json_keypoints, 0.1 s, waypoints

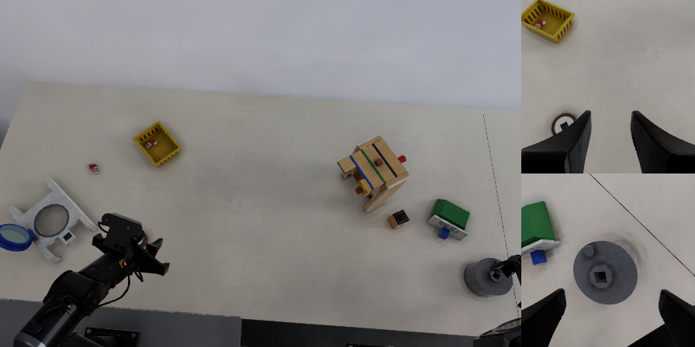R 194 -601 102, 24 11 -96, -73 -63 -25, 95. L 235 215 161, 58 -20 -79, -33 -95 0, 39. Camera 71 -36 966, 39 2 -92, 6 -100 0
{"right": {"points": [165.5, -614.2, 217.5, 236.6, -564.5, 116.4, 152.2, -637.6, 87.0]}, "left": {"points": [165.1, 239.6, 255.9, 225.2, 187.6, 161.3, 244.3, 243.0, 161.2]}}

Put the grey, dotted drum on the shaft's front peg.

{"right": {"points": [150.4, -622.8, 205.5, 245.4, -587.3, 118.9, 140.7, -609.2, 73.2]}, "left": {"points": [164.9, 240.3, 255.4, 225.2, 188.2, 161.2, 244.3, 242.6, 161.0]}}
